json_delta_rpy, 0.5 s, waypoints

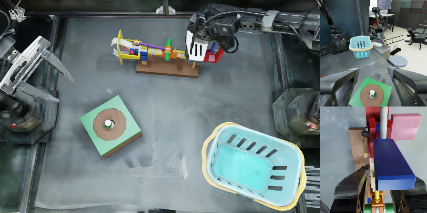R 202 -84 79, 0 9 -100, -100 7 1, 19. L -17 241 302, -48 -84 -26, -86 51 -2, 52. Camera -248 -5 862, 32 2 -95, 2 -100 -2

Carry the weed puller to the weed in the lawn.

{"right": {"position": {"x": 1.2, "y": 1.1, "z": 28.3}, "rotation": {"roll": 1.6, "pitch": -0.6, "yaw": -0.3}, "grip": 0.00}, "left": {"position": {"x": 5.3, "y": -3.8, "z": -1.1}, "rotation": {"roll": 0.5, "pitch": 2.0, "yaw": 0.4}, "grip": 0.85}}
